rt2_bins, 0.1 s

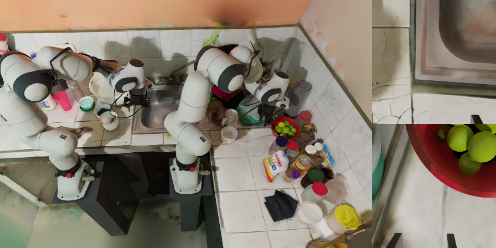R 232 -782 127, -5 0 -100, -93 -37 5, 44. L 307 -29 189, 3 14 -99, 2 -99 -14, 88. Camera -599 -267 1189, 62 -3 -78, -5 -100 0

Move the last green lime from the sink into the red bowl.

0 130 136 128 127 129 131 126 130 135 134 128 129 128 1
